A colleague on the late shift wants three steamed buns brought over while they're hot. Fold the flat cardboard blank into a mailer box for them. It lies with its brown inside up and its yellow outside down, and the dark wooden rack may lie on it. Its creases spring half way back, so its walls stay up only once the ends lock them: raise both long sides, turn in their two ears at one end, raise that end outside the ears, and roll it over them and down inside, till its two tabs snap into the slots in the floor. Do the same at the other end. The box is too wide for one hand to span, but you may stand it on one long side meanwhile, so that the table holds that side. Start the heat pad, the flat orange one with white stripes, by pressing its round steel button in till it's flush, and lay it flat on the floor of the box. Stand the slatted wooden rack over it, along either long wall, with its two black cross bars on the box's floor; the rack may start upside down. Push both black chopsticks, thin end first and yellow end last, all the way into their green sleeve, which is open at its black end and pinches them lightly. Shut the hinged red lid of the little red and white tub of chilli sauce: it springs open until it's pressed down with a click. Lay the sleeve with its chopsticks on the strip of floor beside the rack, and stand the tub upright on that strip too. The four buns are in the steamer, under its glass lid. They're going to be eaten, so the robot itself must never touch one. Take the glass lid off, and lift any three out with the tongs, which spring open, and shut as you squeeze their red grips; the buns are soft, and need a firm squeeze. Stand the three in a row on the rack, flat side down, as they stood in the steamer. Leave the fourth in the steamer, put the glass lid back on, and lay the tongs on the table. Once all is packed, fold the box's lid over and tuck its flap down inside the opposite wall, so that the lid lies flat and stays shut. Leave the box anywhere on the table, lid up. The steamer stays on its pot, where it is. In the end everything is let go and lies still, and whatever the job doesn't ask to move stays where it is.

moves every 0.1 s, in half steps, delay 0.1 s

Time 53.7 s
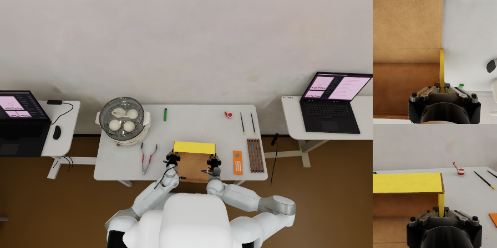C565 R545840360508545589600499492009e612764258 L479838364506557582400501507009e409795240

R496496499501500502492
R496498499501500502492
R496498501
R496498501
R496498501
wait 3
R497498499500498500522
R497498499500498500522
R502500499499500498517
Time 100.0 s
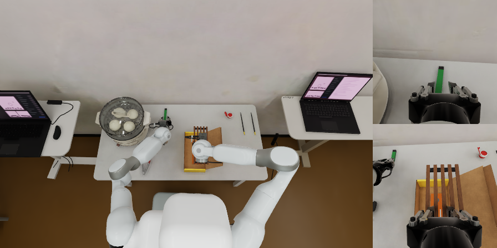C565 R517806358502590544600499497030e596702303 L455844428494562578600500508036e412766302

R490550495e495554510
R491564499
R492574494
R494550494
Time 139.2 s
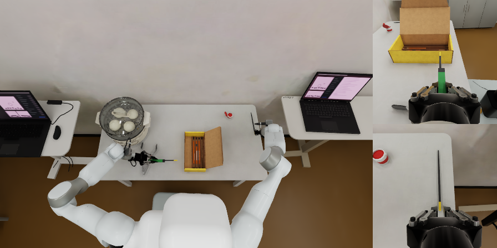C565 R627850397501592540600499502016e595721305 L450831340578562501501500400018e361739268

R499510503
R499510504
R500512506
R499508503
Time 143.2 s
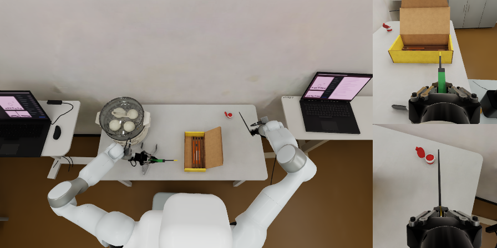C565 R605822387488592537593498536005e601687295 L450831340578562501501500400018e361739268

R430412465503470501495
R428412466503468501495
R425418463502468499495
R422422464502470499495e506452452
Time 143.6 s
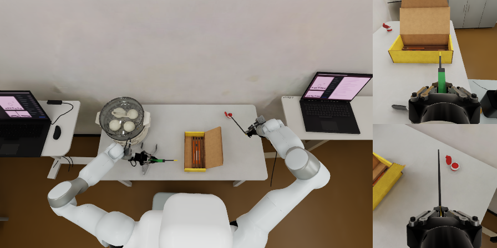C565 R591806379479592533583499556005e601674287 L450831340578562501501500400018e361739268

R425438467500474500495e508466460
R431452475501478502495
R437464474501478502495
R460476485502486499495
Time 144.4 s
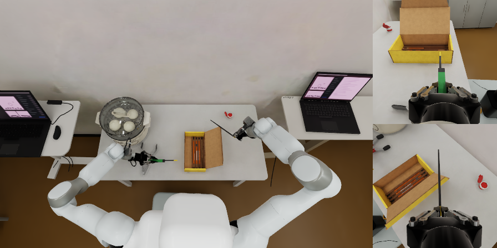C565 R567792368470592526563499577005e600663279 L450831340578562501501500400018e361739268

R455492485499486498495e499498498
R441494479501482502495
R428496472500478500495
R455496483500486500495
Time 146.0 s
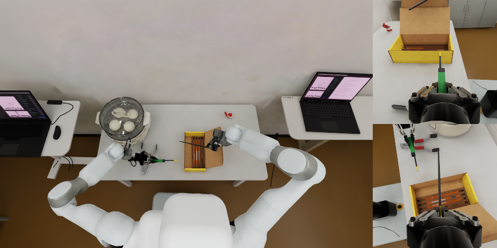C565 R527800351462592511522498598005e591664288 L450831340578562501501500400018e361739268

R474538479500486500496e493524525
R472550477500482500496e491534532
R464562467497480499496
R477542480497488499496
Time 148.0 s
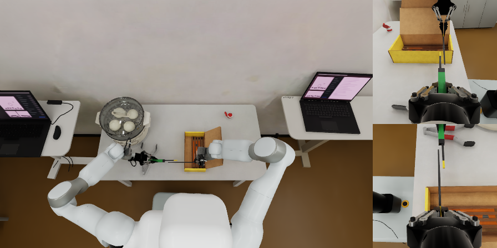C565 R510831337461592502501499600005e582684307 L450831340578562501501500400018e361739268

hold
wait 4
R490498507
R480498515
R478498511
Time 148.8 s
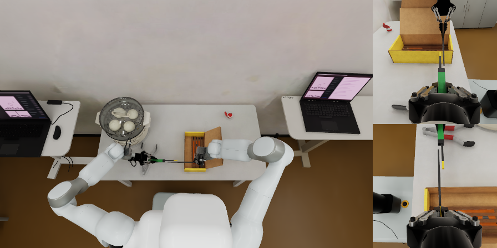C565 R508831338461592502501499600005e580684308 L450831340578562501501500400018e361739268

R484500503
R483500499
R479500498
R462500499
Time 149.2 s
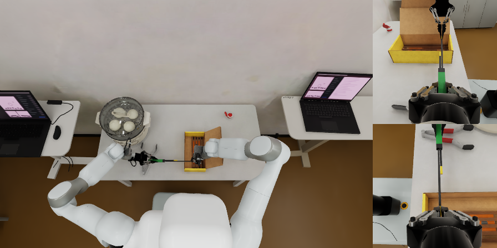C565 R504831339461592502501499600005e578685309 L450831340578562501501500400018e361739268

R449500499
R443500499
R447500498e487522512
R462500499e499522509
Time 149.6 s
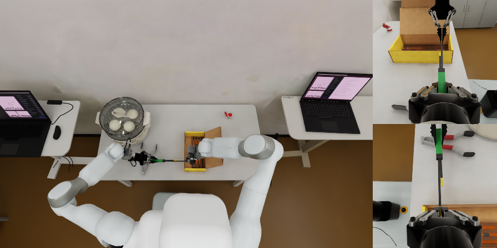C565 R495831339462592502501499600005e573687312 L450831340578562501501500400018e361739268

R468500499
R475500502
R475500500
R479500500
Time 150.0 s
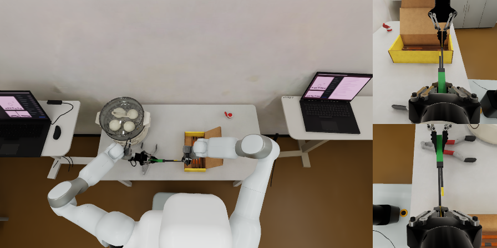C565 R489831339461592502501499600005e571690313 L450831340578562501501500400018e361739268

R481500500e507518502
R485500500e513520502
R485500500
R488500502
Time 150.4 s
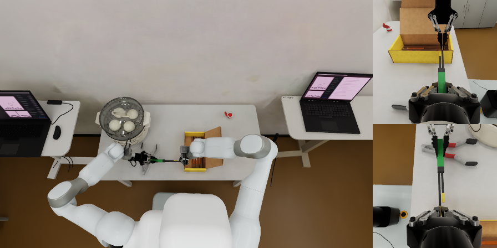C565 R486831339461592501501499600005e571692314 L450831340578562501501500400018e361739268

R488500502
R492498501
Re506506500
Re508506499
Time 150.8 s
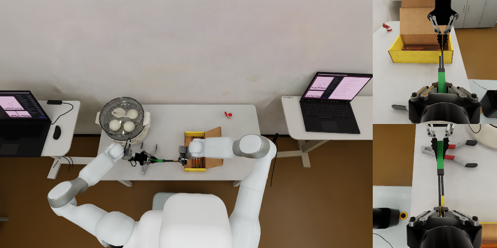C565 R484831339461592502501499600005e570693314 L450831340578562501501500400018e361739268

hold
hold
R501500502501500502514
R501500502501500502508
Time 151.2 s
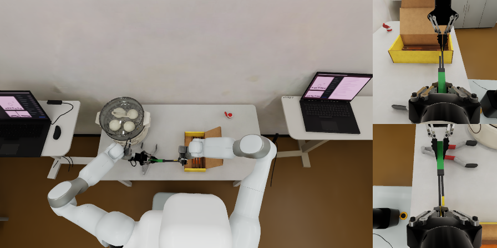C565 R484831339461592502501499600006e571694314 L450831340578562501501500400018e361739268

R502500499500500500505
hold
hold
hold
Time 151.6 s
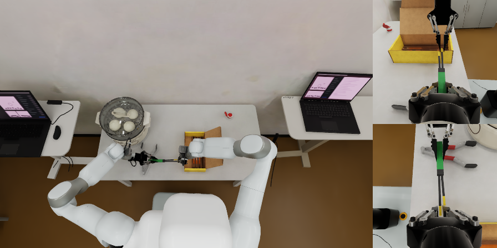C565 R484831339461592502501498600013e571694314 L450831340578562501501500400018e361739268

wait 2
R517502501501500491500
R532502501502500485500
R529500499500500485500
R525500498500500487500
R521500500501500489500
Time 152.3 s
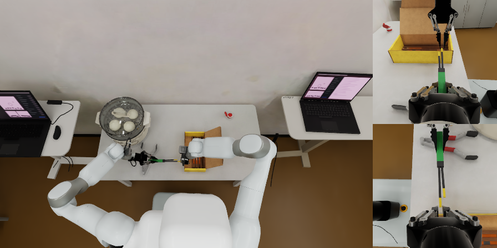C565 R489831339469595502501498600013e570692314 L450831340578562501501500400018e361739268

R516500499499498492500
R509500501
R503506501501500497487
R499512503502500499487
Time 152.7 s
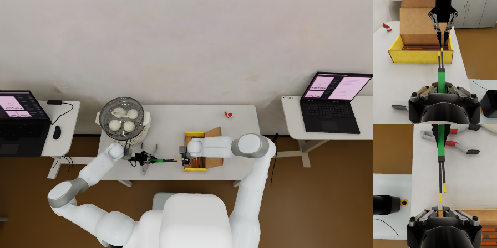C565 R492831339473596502501498600009e568690314 L450831340578562501501500400018e361739268

R495516497500500500494
R496514499e483504505
R496508499e484498503
hold
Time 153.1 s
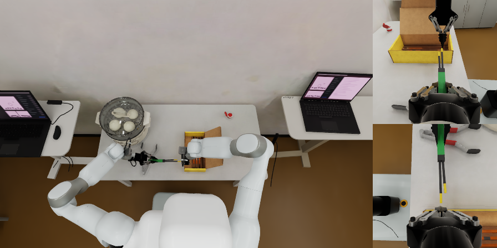C565 R491834338473596502501498600000e567691315 L450831340578562501501500400018e361739268

hold
hold
hold
hold
hold
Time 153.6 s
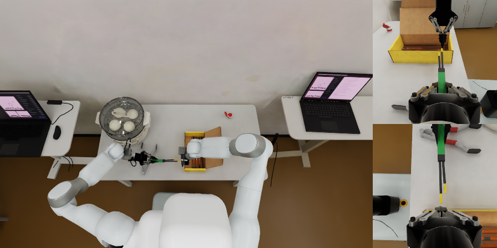C565 R491834339474596502501498600000e566691315 L450831340578562501501500400018e361739268

hold
R494500500
R487500500
R487500500
R487500498
R486502496
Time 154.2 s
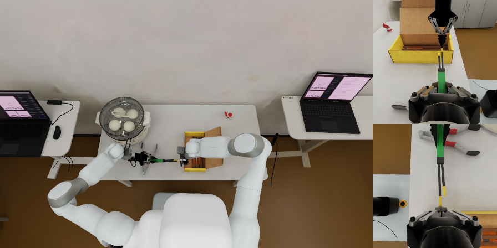C565 R490834339474596503501498600000e565691315 L450831340578562501501500400018e361739268

R486502496
R486502496
R484500497
R484500497
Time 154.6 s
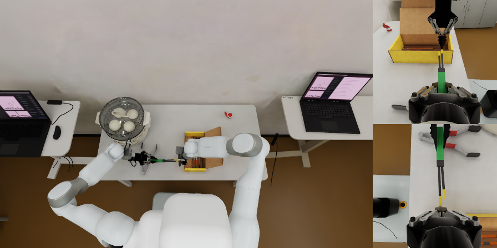C565 R487834339474596503501498600000e563691316 L450831340578562501501500400018e361739268

R485502498
R484502497
R484502497
R486500496
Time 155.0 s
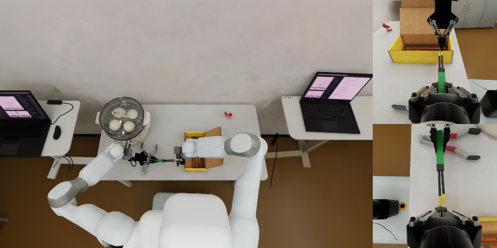C565 R485834339474596503501498600000e561692316 L450831340578562501501500400018e361739268

R489502497
R489502497
R486500496
R484498497
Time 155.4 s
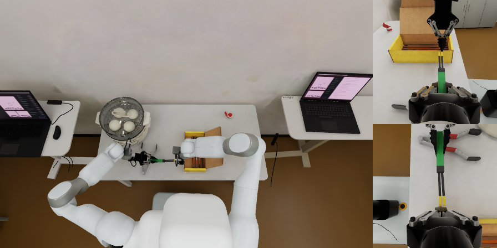C565 R484834339475597503501498600000e560692317 L450831340578562501501500400018e361739268

R482498495
R480498496
R477498495 L504498499
R479496494 L506498498
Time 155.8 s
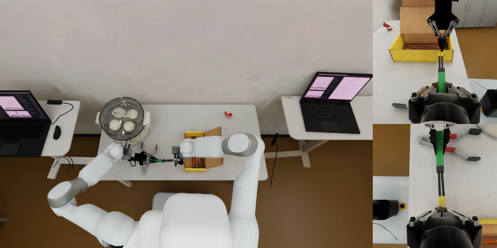C565 R483834340475597503501498600000e559693317 L449832340578563501501500400018e361739268

R500500500500500500500 L508496498
L508496498
L508496498
L506498498
R496498499 L506498500
R519480500 L506498500
R544462499 L504498499
R539468503
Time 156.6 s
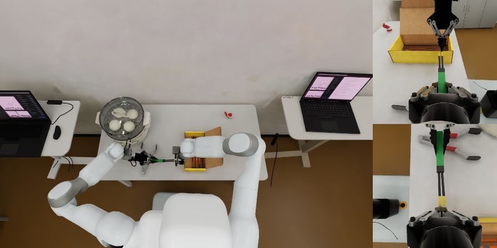C565 R485832339475597502501498600000e561691316 L451831340579562500501500400018e361739268

R536472522503508503540 L492504502
R539466536506514505540 L492502502
R549460549506518506540 L492502502
R534474533504512505530 L494502502
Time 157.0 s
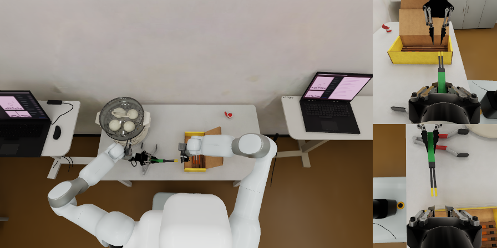C565 R492825344473596507507495600034e569686313 L451831340579562500501500400018e361739269

R535474531504512505518e522474483
R539466536506514505509e524468478
R550460551508518504500
R533474532504512505500
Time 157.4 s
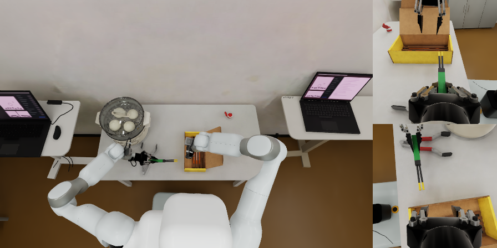C565 R499819352470594513516492598057e575681309 L451831340579562500501500400018e361739268

R533474532504512505500 L507496510503490501490
R539468538506514506500e524476478 L515490522503480503490
R547460548506518506500e527474473 L525484519503478501490
R537474530505512503500 L522486510502488499490
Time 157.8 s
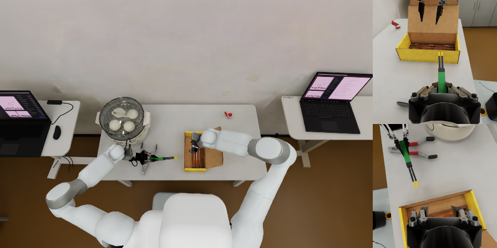C565 R505813359467592519526489596058e581678304 L451830344576564510511501401018e360738267

R534474533506512505500 L521490506500488500490
R539468538504514507500 L524488517502478499490
R547460548506518506500 L531484518502478499490
R534474533504512505500 L523490505502488499490
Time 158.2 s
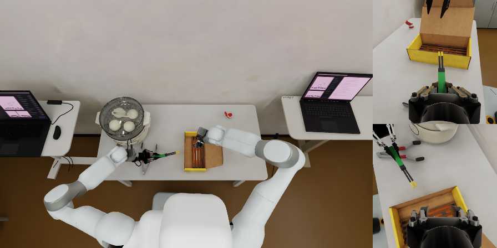C565 R512806367465590526535487593058e587676300 L454829348574564521525502403018e360738265

R533476532504512505500 L526490504502486499490
R542470539506516505500e519488479 L530496507500478500490
R549462549506518506500e524488476 L542492506502480499490
R536474533506510505500 L530492501502488499490
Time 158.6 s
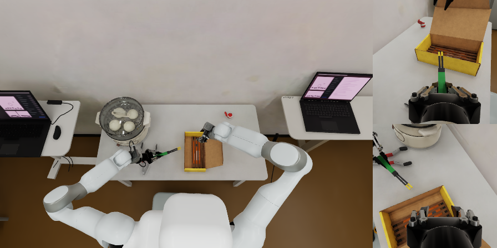C565 R519800374464588533545485588058e591675296 L458828350569565532539504408018e359738264

R537478532506512505500 L533492498502488499490
R546478538504516505500 L533498504503480501490
R555472548506518506500 L546496498502478499490
R539482530504512505500 L536496495501488497490
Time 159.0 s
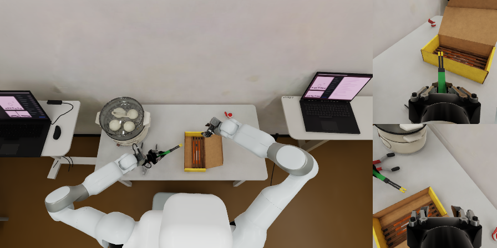C565 R526795382464585539553484583058e595674293 L462828352562565543552507415018e360740264

R541488529504512505500 L534496494501488497490
R552486538506514506500 L532498502503480501490
R564484545506518506500 L548498493500480500490e518542503
R544490528504512505500 L536496493499488498490e513532500
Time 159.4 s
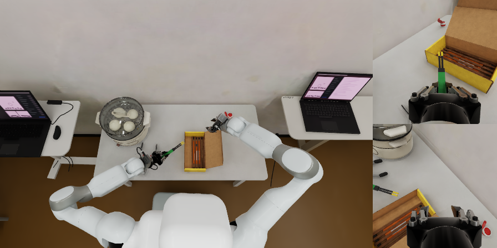C565 R535791389465581546561483577058e599676290 L468828353555565552563509423018e362744265

R544494528504512505500 L532496494501486497490
R555498535504514507500 L530498503503478501490
R568500542506518506500 L548500493502480499490
R547504523503512503500 L534496495501488497490
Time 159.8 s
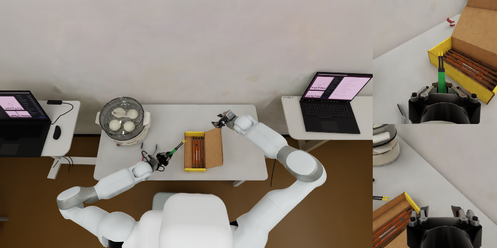C565 R544789397466578553569483571058e603678288 L473828353546565560573510432018e366752266

R546506521502512506500e524526490 L530498495499486498490
R556504531504514507500e526532490 L530498503503478501490
R570508537504518507500 L548500493502480499490
R545506523504512505500 L532500494499488498490e526522523
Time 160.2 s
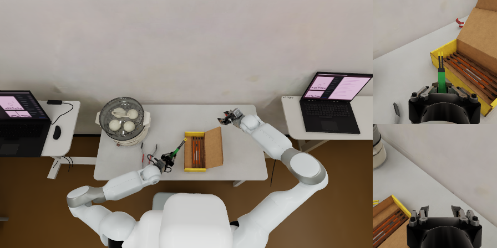C565 R554789403468574558576484563058e607682286 L478829353537565567581512443018e372760268

R545510523504512505500 L529498497501486497490e529520524
R554514531504514507500 L528498504503478501490
R568520537504518507500 L544504494500478500490
R546516521504512505500 L529504497500488500490
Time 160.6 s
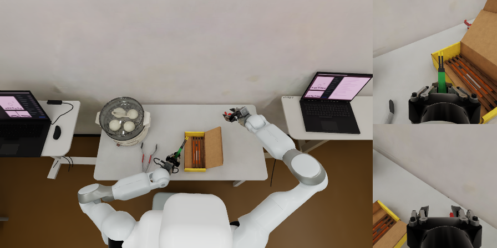C565 R564790409470571564582485555058e609687286 L484829353527564572589513455018e380767272

R539530517504512505500e511532501 L525504500500486500490
R545542523504516507500 L525504505503476501490e557534526
R556556524502518508500 L541504497502476499490e570538528
R538540513501510504500 L525504498501488502490
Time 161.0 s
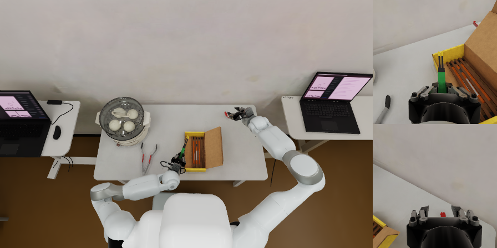C565 R572795415473566570588487546058e610693287 L489829354516563576594514469018e391775275

R523550507503510503500 L525504498500488500490
R520562510504514507500 L525506500501478502490
R522584504502516506500 L539506498500476500490
R513558502501510504500 L523506499500484500490
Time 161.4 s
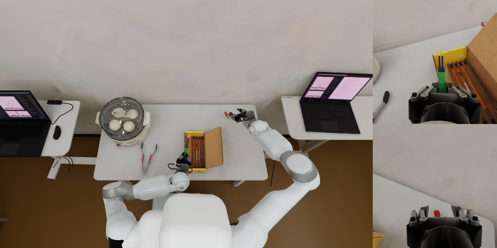C565 R578804418478562575592489537058e610700290 L494829354505562578597516481018e403782277

R503560497501510504500e501544508 L521506500501484502490
R505566503504514507500e499556509 L524504503503478503490
R506588494502516508500 L538504501502478499490
R508564493499510504500 L519506500500484500490e560530471
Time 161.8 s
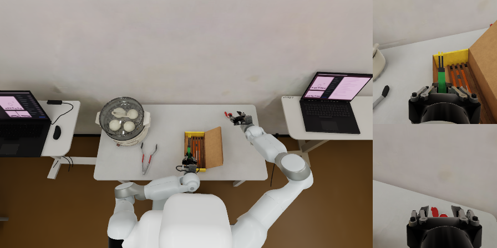C565 R580815420482558579596491528058e609709292 L499830354493561579598517495018e416787277

R498560494501508504500 L506504500498494501490e529522472
R503564503506514506500 L499506496
R500586494502514506500
R498566494499508504500
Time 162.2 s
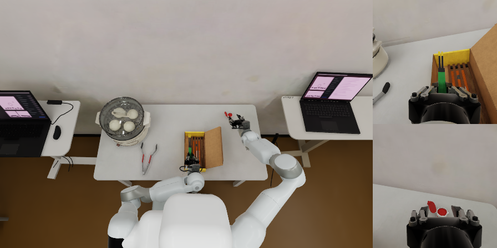C565 R581827421488555583598495518058e607718295 L501830354489561578598518500018e422791274

R497550497501506504500
R502542499503508503500 Le507510481
R500548494501508502500 Le506510479
R499538496501506502500e494536500 L501504497
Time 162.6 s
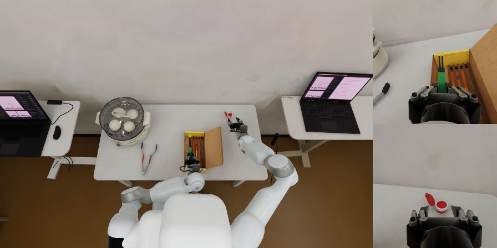C565 R582836421491553585599497512058e604725297 L501830354489561578598518500018e423792272

R497530497499504503500e495532497
R501526496499504503500
R501524497501504502500
R499522498
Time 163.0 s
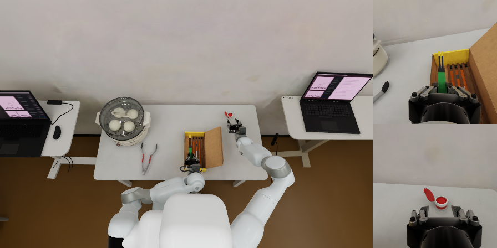C565 R582840421493552585600499509058e603730297 L501830354489561578598517500018e423792271

R499522496501502502500 Le505508484
R499520498 Le505508484
R497518497
R497510497
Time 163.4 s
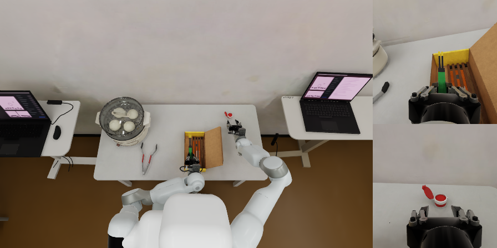C565 R582844421494551586600499507058e601733297 L501830354489561578598518500018e424793270

R497504497
R497504497
R497504499
R497504499
R497504499
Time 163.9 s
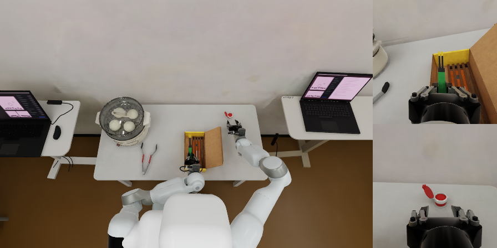C565 R582844421494551586600500507058e601734298 L501830354489561578598518500018e424793270

R499502498
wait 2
L498528507492498501490
L494558514483498499490
L489560518484498501490
L489550518484496501490
L498544513482496502490
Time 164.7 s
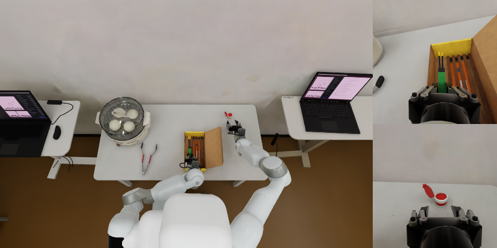C565 R582844421494551586600500507058e601734298 L500841356489570571598517499018e426793271

L498534513485496500490
L499522511492498501490e501486529
L496518508e493484532
L495514510
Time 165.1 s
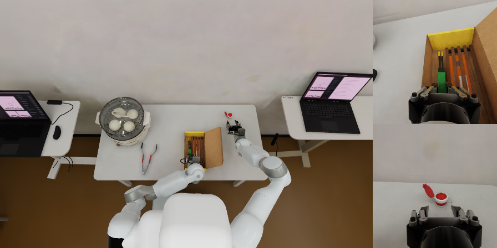C565 R582844421494551586600500507058e601734298 L501847357488576564599517499018e428792274

L497520505
L499512503
L498512501e493490519
L498516501e492488521
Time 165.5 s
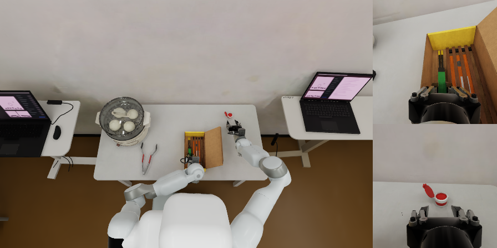C565 R582844421494551586600500507058e601734298 L501850358487575564599517499018e428791276

L495518504
L494520502
L496514499
L497508499498500501514
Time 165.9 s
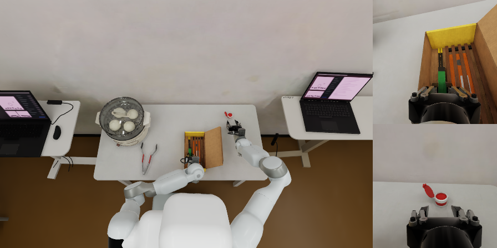C565 R582844421494551586600500507058e601734298 L500852359487575564599517499018e427789278

L497504499500500500509e497494509
L498502501500500500506
hold
hold
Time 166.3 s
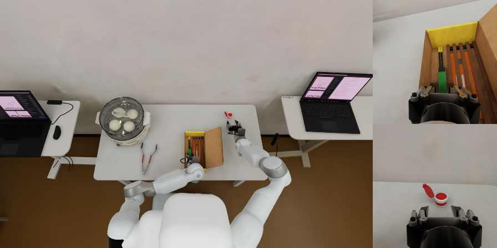C565 R582844421494551586600500507058e600734298 L500853359487576564599517499026e427789279

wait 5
R500512521500506500500
R501524542500508500500
R492528549500506500500
R490526541500504500500
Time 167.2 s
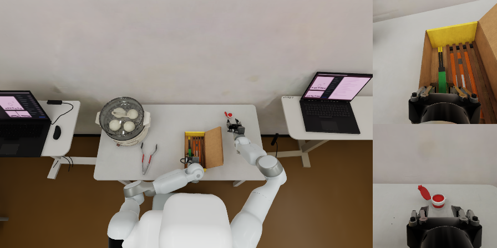C565 R584847426497551586600500503058e597738300 L500853359487576564599517499026e427789279

R492522534500504500500
R491514519
R492510515
R495510516500502500500
